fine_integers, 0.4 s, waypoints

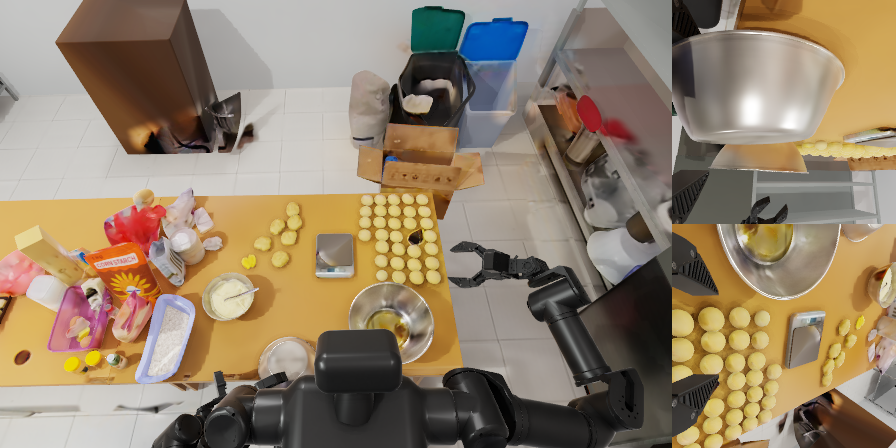R 451 -327 210, 37 64 -67, 92 -16 36, 80. L 153 185 47, 43 -85 -31, 14 -27 95, 106. Camera -104 22 1290, 55 1 -83, -2 -100 -2
45081,-32687,21045,-19196,-18825,-11490,8028,15333,18490,4737,18409,4461,3198,10606

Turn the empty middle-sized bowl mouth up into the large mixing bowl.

45089,-32683,21058,-19190,-18841,-11462,7918,15892,19829,10375,17640,4626,3549,6987
